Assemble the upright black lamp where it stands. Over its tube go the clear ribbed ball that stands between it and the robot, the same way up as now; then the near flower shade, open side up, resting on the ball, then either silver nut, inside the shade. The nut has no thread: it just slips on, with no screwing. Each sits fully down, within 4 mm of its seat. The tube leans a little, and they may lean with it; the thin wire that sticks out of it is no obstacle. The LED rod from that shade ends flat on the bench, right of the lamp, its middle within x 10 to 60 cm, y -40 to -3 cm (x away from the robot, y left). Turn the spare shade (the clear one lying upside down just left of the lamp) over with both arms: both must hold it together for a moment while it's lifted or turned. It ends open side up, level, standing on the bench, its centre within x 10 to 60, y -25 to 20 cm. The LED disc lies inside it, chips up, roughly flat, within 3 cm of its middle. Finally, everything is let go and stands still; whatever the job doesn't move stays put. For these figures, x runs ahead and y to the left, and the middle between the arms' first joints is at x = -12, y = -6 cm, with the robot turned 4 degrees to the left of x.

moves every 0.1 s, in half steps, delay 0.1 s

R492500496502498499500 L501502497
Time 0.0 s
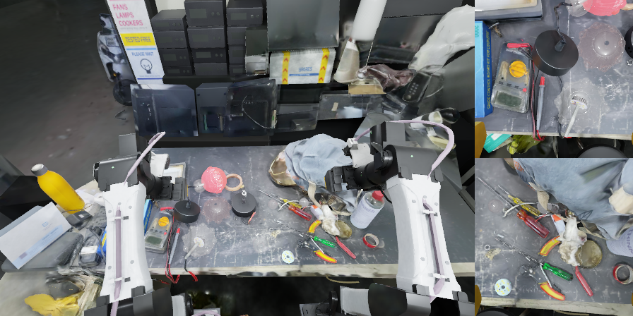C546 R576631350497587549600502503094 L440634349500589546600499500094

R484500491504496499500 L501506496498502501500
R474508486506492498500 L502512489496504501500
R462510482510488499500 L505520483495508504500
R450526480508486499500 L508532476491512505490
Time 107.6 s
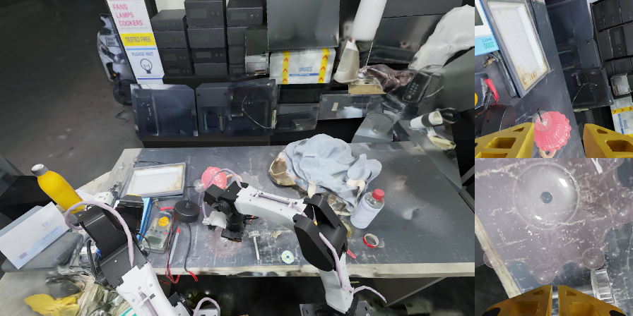C546 R489689339498600500529500596000 L418637342475540588529417547031

R432492507
R449504506
R459512504
R472524504501504502500
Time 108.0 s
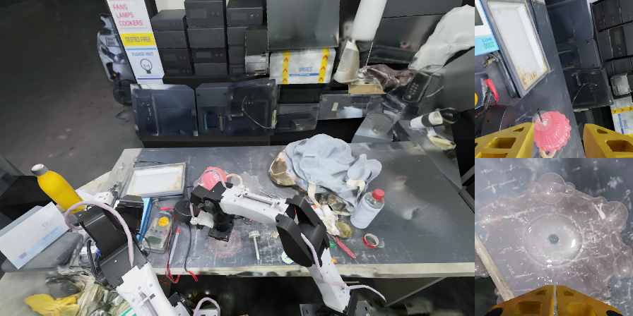C546 R482692340499600499530501595000 L418637342475540588529417547031

R483532500
R494528500500504500500
R504524492
R506524494498504494500
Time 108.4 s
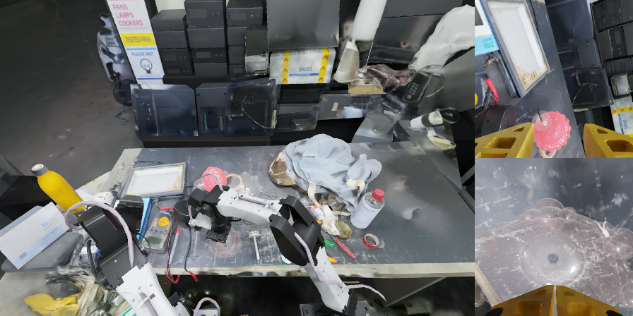C546 R480697341499600500530501595000 L418637342475540588529417547031

R506524494
R507524495
R509522495498502494500
R508520497
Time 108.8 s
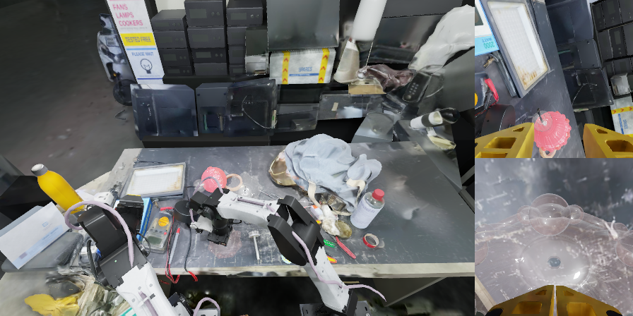C546 R481700340500600499531501595000 L418637342475540588529417547031

R506518500
R506518500
R504516501
R504512499
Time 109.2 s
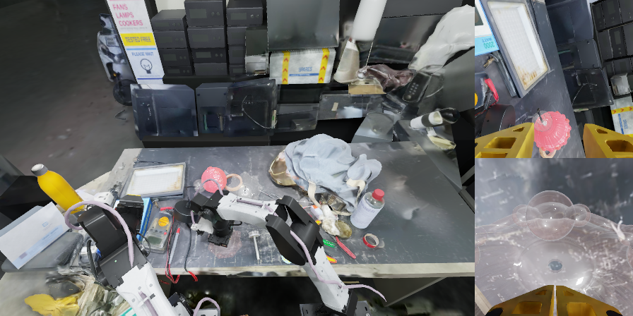C546 R481702340500600498531502595000 L418637342475540588529417547031

R502508499
R503506501
R503506501
R503506501
R503506501
R503504501
R503504501
R503504501
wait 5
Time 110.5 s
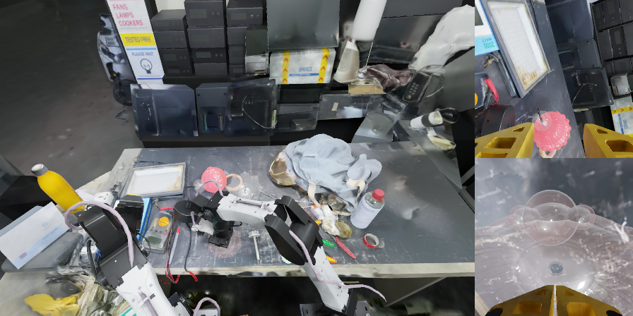C546 R482703340501600498531502595000 L418637342475540588529417547031

hold
hold
hold
hold
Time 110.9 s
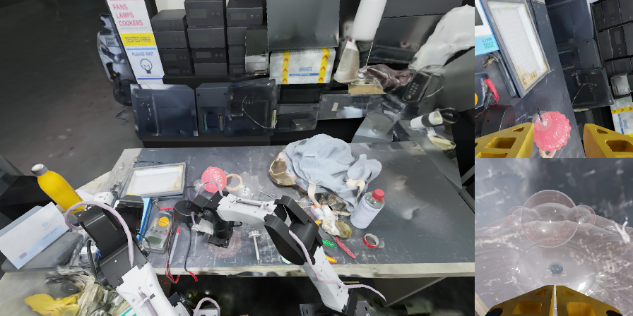C546 R482703340501600498532502595000 L418637342475540588529417547031

R494480506501502504500
R485462512505502507500
R481430513506500511506
R478400516510500516506
R503400509509500514510
R532404499508500512509
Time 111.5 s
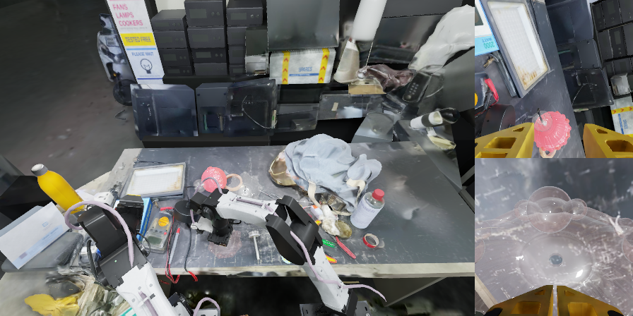C546 R482699340501600497532502595003 L418637342475540588529417547031

R571424490507500508523
R607452479503498503519
R623474475501498502528
R620480480504496505520
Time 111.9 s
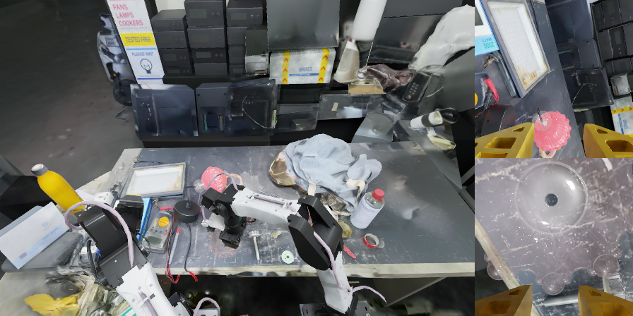C546 R498692336502600497535502594037 L418637342475540588529417547031

R607480483506502506521
R595480485506506506512
R576484488506518506509
R565486492506526506500
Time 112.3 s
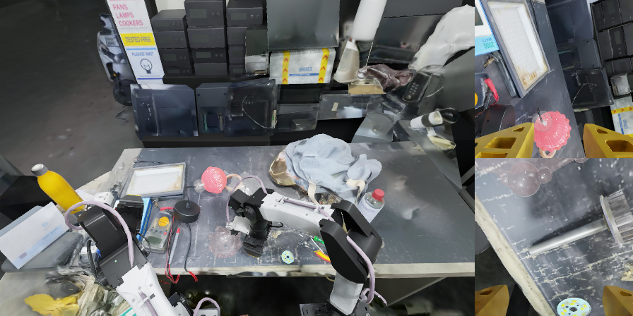C546 R516692332502600497541502591060 L418637342475540588529417547031

R553488494506536506500
R549490493506544506500
R545490495506548506500
R545492495506552506500
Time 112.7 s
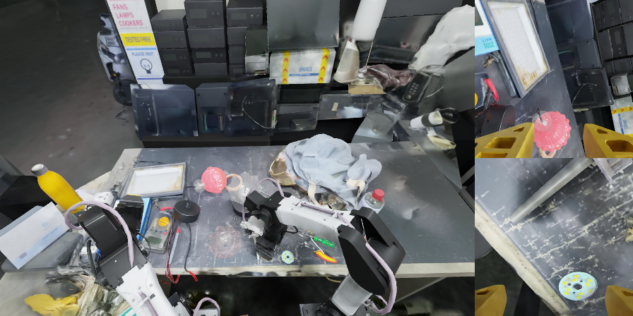C546 R524693330501600497555502583061 L418637342475540588529417547031

R545492495506552506500
R545492495506552504500
R541494496506546504500
R540496499506540506500
